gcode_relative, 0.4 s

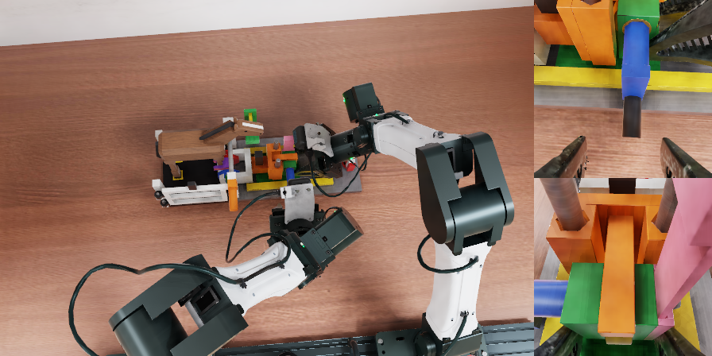R 385 -38 38, -2 82 -57, 100 2 -1, 42. L 281 -17 59, 71 3 -71, 4 -100 -1, 41. Camera 49 61 910, 33 -4 -94, -8 -100 1

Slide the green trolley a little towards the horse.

T1 G91 G1 X15.7 Y-0.8 Z2.0 A-1.6 B-3.4 C-0.4 S56.4
T2 G91 G1 X0.0 Y0.0 Z0.0 A0.0 B0.0 C0.0 S40.8
